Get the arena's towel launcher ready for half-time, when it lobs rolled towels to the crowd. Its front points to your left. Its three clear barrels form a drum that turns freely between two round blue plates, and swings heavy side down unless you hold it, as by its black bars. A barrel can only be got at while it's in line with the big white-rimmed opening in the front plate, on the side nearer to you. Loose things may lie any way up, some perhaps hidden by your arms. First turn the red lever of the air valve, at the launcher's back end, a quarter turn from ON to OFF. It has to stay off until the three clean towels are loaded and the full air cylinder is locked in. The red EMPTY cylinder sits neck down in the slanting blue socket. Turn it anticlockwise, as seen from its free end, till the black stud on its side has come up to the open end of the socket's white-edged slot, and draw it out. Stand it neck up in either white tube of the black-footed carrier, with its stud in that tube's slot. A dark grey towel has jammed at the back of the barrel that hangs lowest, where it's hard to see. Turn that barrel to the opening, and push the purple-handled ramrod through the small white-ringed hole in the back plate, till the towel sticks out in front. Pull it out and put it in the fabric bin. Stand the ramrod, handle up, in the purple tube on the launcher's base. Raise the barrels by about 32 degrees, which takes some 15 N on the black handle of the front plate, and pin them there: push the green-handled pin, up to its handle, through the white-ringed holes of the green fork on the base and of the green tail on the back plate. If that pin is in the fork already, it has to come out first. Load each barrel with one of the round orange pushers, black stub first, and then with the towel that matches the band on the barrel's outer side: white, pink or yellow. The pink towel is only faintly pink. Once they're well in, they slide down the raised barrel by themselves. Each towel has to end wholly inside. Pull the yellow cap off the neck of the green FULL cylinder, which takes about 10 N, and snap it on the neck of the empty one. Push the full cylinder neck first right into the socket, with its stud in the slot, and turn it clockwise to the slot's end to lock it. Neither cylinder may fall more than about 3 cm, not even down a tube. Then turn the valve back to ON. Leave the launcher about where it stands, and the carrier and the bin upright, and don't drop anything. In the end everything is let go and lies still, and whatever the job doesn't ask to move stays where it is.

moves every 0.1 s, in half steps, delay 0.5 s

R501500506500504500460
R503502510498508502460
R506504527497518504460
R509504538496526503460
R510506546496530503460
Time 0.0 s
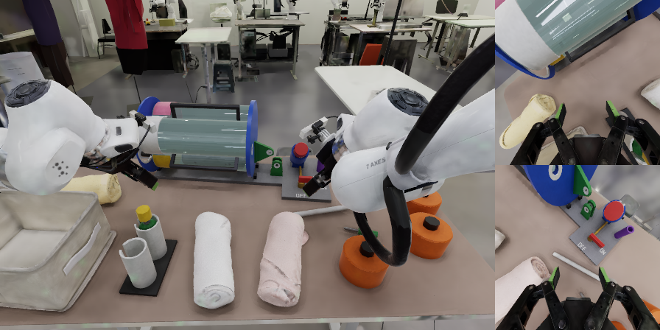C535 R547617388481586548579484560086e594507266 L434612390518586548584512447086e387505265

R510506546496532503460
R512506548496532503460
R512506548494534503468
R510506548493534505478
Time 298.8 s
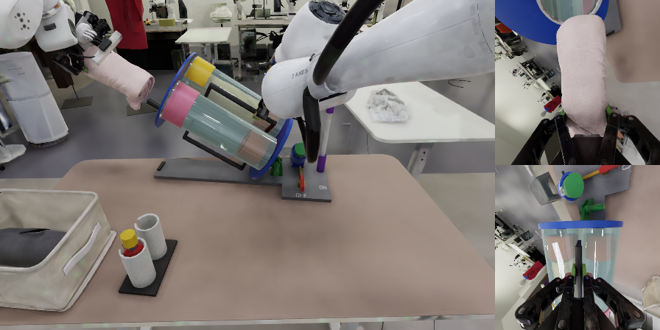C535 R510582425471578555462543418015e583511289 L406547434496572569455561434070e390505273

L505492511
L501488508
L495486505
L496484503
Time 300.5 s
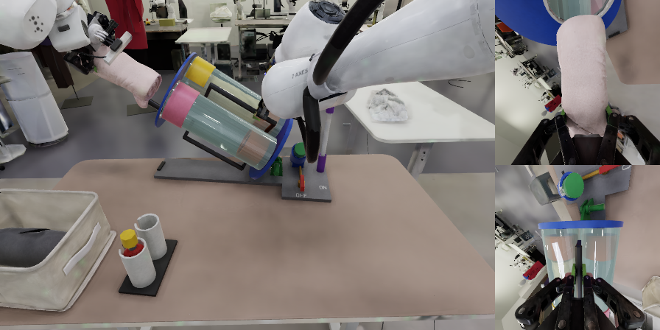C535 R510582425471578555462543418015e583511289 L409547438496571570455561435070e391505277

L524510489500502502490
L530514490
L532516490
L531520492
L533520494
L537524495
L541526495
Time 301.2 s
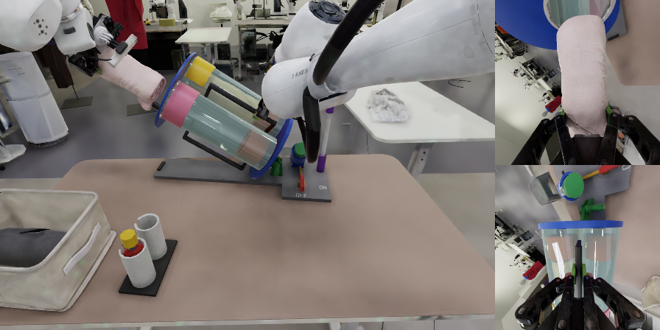C535 R510582425471578555462543418015e583511289 L413548436496572570454561435070e391505276

L549530497
L551532495
L551532495
L543528496
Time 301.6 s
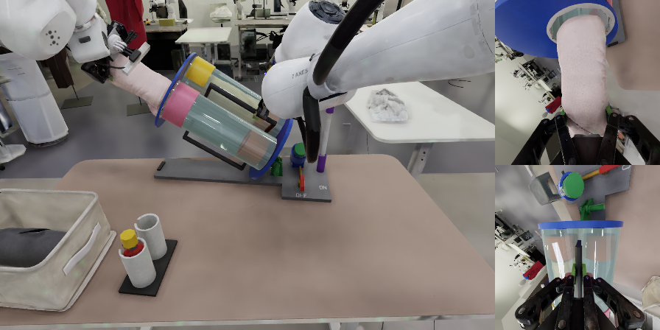C535 R510582425471578555462543418015e583511289 L420552434496572570454561435070e392505276

L533520498
L527516498
L524514499
L520512499
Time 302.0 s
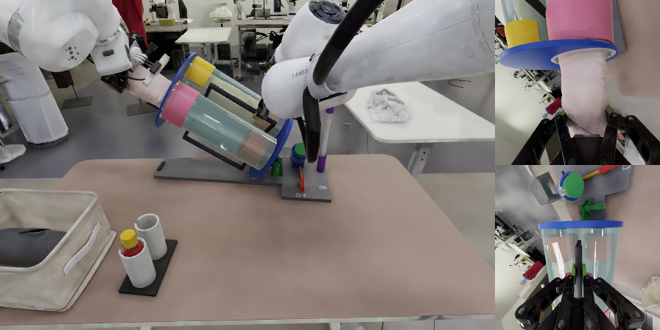C535 R510582425471578555462543418015e583511289 L430559433496572570454560435070e394505278

L516510500
L514508500
L512508500
L512508502
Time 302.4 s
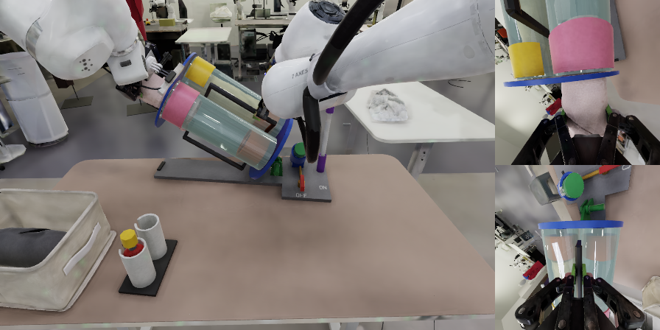C535 R510582425471578555462543418015e583511289 L437563432496571570454561435070e395506280

L512508502
L514506500
L508504501
hold
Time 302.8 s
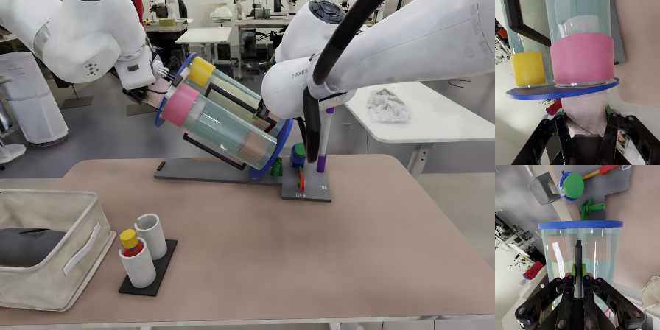C535 R510582425471578555462543418015e583511289 L440565431496571570454561435070e395506281

hold
hold
hold
L502500502500500500516
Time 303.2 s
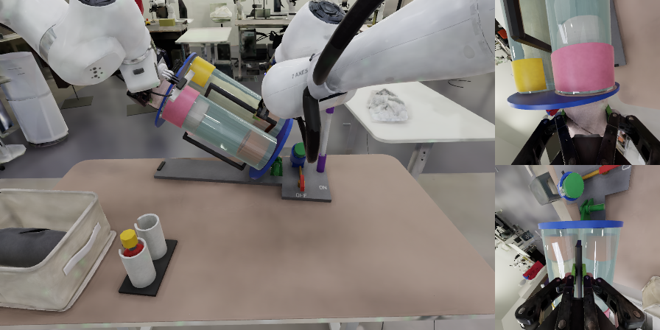C535 R510582425471578555462543418015e583511289 L442566431496571570454561435070e396506281

L502500500500500500516
L500500500500500500516
L500500500500500500511
hold
hold
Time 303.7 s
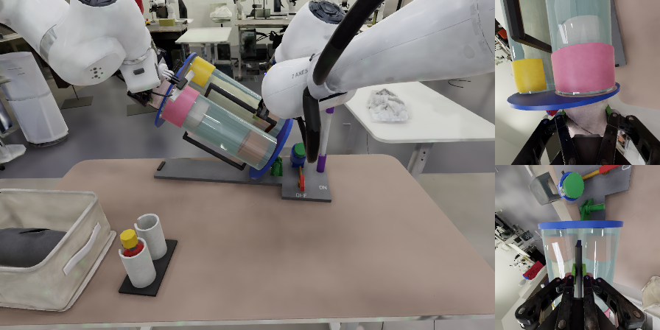C535 R510582425471578555462543418015e583511289 L442566431496571570454561435070e396506281

hold
hold
hold
hold
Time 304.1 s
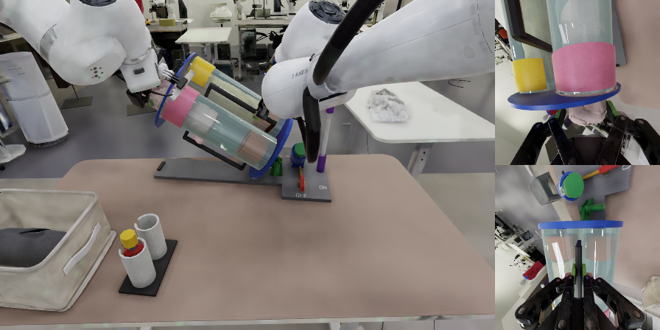C535 R510582425471578555462543418015e583511289 L442566432496571570454561435086e396506282

hold
hold
L497496496
L495490493
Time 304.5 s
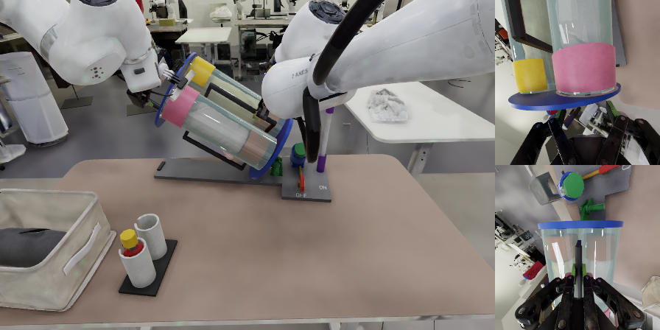C535 R510582425471578555462543418015e583511289 L442566432496571570454561435086e396506281

L486474482
L481462475
L475448464
L473444462
L471442458
L473442458
L482458469
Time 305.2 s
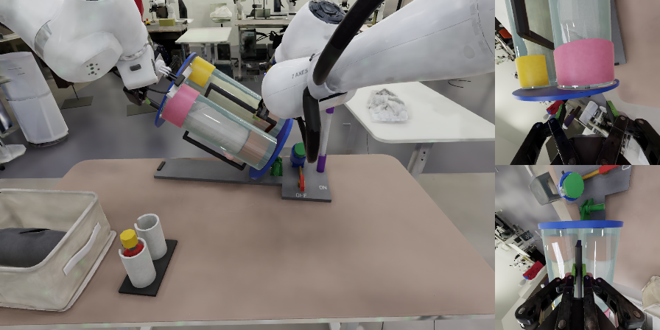C535 R510582425471578555462543418015e583511289 L441562430496571570454561436086e395506278

L489474480
L497494494
hold
hold
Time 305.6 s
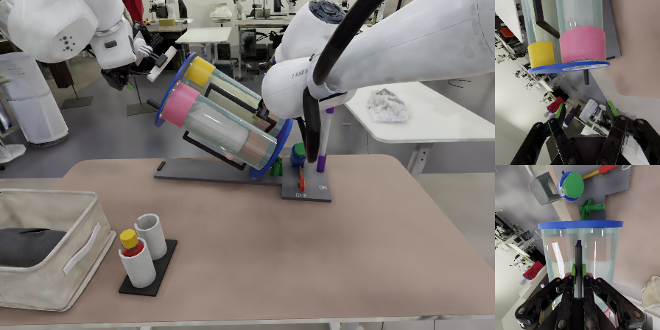C535 R510582425471578555462543418015e583511289 L435550422495571570454561436086e393505269

hold
hold
hold
hold
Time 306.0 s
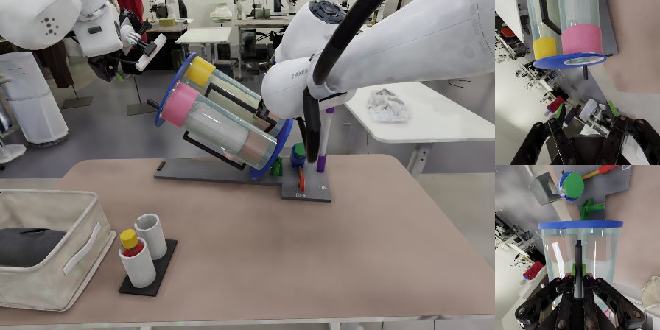C535 R510582425471578555462543418015e583511289 L432545419496571570454561435086e392505264

hold
R500502500500500502521
R500504502498500502521
R503496496498500502521
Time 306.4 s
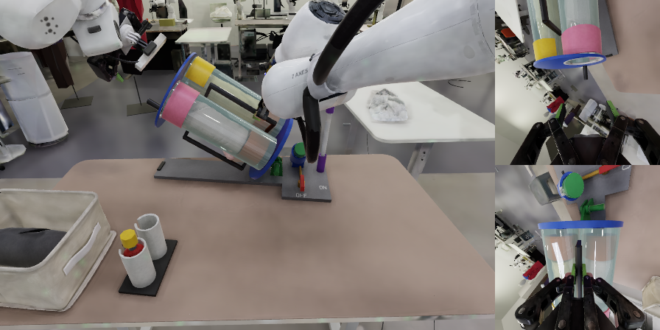C535 R510582425471578555462543418015e583511289 L433545419496571570454561435086e392505264

R509480493500500500512
R519456476
R525444463500498498500
R530448458505492495463
R530462460507484491463
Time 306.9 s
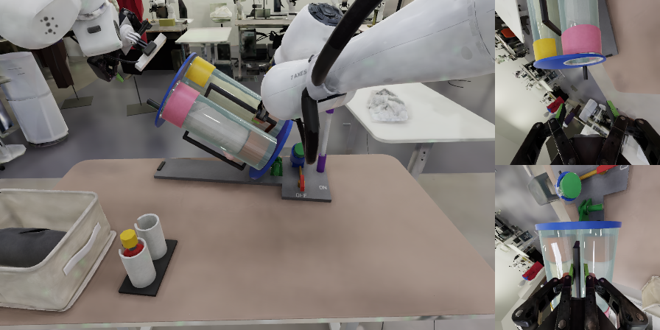C535 R509583424470579554462542418029e583511289 L433545419496571570454561435086e392505264

R528488470512478489467
R525498477516474488477
R521510481516470486488
R519512480516470486500
